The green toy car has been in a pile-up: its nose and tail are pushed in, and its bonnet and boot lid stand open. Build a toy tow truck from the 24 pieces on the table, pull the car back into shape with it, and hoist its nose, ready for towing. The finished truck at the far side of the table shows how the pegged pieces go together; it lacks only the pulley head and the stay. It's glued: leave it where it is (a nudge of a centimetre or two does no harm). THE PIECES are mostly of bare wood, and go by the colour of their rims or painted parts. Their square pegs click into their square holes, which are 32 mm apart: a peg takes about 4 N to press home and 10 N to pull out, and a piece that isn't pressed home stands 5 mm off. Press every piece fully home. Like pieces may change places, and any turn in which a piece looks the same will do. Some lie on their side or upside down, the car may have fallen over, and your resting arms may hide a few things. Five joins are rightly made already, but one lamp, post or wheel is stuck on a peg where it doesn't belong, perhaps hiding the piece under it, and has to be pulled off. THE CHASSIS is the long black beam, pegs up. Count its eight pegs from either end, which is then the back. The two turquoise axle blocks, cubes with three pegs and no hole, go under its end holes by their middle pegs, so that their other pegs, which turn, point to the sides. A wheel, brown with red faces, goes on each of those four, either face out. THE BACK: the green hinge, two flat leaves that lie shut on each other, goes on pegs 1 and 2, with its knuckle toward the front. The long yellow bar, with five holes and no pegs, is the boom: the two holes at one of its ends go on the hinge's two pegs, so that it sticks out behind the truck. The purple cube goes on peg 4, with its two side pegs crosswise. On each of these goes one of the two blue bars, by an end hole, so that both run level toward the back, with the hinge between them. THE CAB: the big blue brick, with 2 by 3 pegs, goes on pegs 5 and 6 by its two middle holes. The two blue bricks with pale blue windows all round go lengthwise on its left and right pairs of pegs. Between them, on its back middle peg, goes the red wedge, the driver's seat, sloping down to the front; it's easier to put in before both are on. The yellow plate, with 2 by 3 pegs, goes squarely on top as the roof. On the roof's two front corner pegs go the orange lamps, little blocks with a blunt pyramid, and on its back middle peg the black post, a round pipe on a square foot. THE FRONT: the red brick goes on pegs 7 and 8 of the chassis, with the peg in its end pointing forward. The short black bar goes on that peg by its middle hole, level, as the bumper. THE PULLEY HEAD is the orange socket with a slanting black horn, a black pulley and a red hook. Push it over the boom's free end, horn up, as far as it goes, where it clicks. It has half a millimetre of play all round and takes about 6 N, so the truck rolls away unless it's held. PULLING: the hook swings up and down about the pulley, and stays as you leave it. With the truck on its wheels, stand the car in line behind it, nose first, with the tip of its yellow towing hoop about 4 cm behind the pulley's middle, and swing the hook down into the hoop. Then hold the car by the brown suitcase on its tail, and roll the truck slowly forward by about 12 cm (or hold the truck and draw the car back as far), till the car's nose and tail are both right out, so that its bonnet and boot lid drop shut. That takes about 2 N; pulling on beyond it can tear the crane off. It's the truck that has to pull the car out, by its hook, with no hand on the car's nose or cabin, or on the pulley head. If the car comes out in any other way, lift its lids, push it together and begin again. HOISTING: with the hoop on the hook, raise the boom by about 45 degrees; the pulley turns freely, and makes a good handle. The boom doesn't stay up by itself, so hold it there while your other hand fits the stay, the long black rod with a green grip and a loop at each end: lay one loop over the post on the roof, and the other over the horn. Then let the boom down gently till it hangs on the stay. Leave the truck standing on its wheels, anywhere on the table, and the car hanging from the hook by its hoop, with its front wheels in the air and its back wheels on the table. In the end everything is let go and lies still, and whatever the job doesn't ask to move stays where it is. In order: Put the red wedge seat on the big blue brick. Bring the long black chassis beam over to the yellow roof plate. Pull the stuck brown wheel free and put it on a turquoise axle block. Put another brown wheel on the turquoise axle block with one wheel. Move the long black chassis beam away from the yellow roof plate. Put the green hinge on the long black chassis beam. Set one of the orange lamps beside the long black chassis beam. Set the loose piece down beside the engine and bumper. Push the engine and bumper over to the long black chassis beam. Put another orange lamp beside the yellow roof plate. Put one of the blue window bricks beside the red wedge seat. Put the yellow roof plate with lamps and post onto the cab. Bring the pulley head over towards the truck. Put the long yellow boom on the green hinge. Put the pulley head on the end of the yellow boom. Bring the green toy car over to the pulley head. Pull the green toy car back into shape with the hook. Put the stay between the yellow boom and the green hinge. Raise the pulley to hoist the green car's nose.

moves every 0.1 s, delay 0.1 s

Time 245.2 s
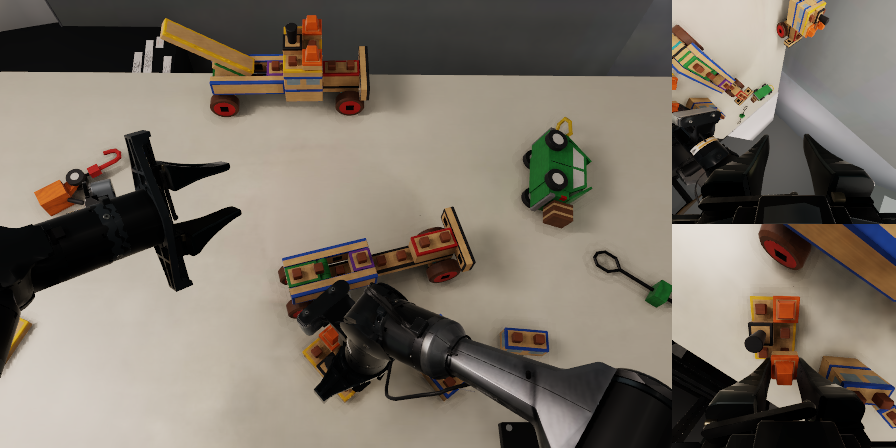C564 R513703293501600498576500566030 L475633326578532553484428567045

hold
R500504500
R500506500
R500508500
R500509501
